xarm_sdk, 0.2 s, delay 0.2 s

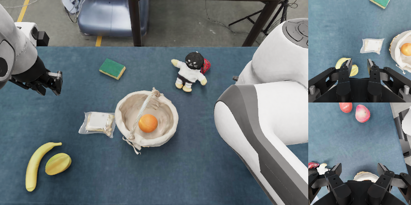R 337 -230 300, 1 -1 -100, -93 37 -1, 79. L 400 293 305, 0 0 -100, 3 -100 0, 35. Camera 120 -20 859, 41 1 -91, 2 -100 -1
right.set_servo_cartesian([336.9, -230.1, 299.6, -179.1, -0.2, -111.7])
right.set_gripper_position(788)
left.set_servo_cartesian([400.1, 293.1, 305.3, -179.7, 0.0, 1.5])
left.set_gripper_position(351)

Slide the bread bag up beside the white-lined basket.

right.set_servo_cartesian([339.1, -229.4, 299.7, -179.4, 0.2, -112.0])
left.set_servo_cartesian([400.1, 293.0, 305.3, -179.7, 0.0, 1.5])
left.set_gripper_position(352)
